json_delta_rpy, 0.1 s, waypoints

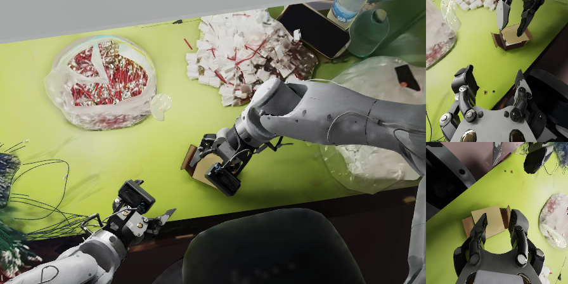R 324 30 57, -30 70 -64, 73 61 32, 48. L 278 142 63, 54 -62 -57, -75 -66 0, 82. Camera 187 32 1277, 15 -3 -99, -19 -98 0

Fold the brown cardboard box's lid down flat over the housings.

{"right": {"position": {"x": -2.5, "y": 0.2, "z": -8.8}, "rotation": {"roll": -0.1, "pitch": 0.1, "yaw": 0.0}}, "left": {"position": {"x": 1.2, "y": 0.9, "z": 5.0}, "rotation": {"roll": -0.3, "pitch": -0.6, "yaw": 0.0}}}
